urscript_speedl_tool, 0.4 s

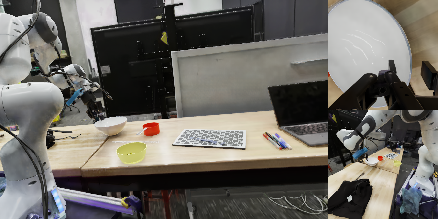R -394 296 1163, 40 87 -29, -72 49 49, 40. Camera 375, -3 23 97, 99 11 0

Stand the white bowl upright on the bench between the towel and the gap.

speedl(in_tool([0.000, 0.000, 0.015, 0.00, -0.01, 0.01]), a=5)
rq_move(140)
